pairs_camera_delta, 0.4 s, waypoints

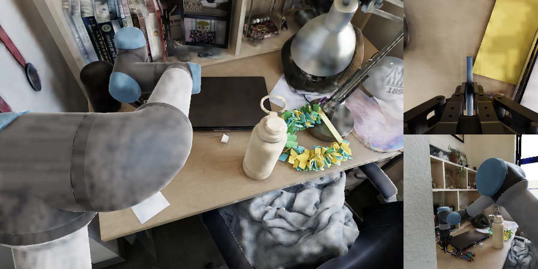R -187 -90 938, -1 55 84, 96 -22 15, 8. Camera 787, 0 -54 -84

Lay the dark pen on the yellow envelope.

position x=+20 y=-80 z=+32 rotation rx=-0.2 ry=+5.8 rz=+8.9 grip=-8
